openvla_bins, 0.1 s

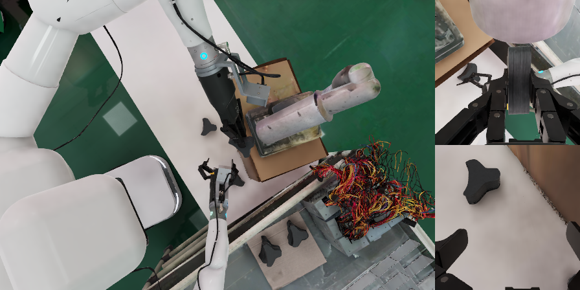R 12 58 1095, 3 -72 70, 98 16 12, 96. L 69 -10 711, 36 68 64, -28 73 -62, 20. Camera 1220, 0 -8 -100

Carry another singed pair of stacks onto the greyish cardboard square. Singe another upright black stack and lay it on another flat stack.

119 117 135 132 134 131 255 128 128 128 128 128 128 0
